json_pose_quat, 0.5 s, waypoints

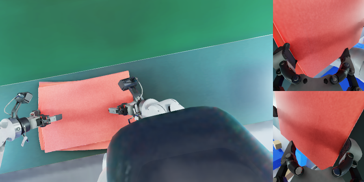R 273 76 77, 29 61 -74, 21 -80 -57, 121. L 284 369 77, 20 -57 -80, -16 -82 54, 121. Camera 188 27 958, 15 -3 -99, -19 -98 0
{"right": {"position": [0.273, 0.076, 0.077], "rotation": [0.315, -0.932, -0.052, -0.172], "gripper": 0.121}, "left": {"position": [0.284, 0.369, 0.077], "rotation": [0.293, 0.947, -0.049, 0.122], "gripper": 0.121}}

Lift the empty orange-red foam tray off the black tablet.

{"right": {"position": [0.272, 0.081, 0.102], "rotation": [0.320, -0.930, -0.062, -0.169]}, "left": {"position": [0.285, 0.363, 0.102], "rotation": [0.297, 0.945, -0.051, 0.123]}}
